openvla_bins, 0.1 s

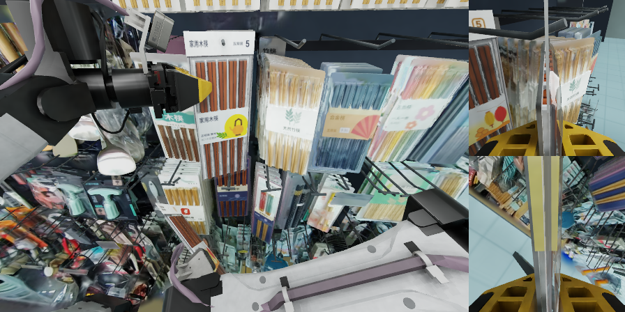R -14 276 365, 8 34 94, 74 -65 17, 9. L -53 -123 320, 93 -17 33, 37 54 -76, 9. Camera 1365, -1 -79 -61

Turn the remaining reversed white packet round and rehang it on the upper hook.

128 128 128 128 128 128 0 128 128 130 128 127 128 0
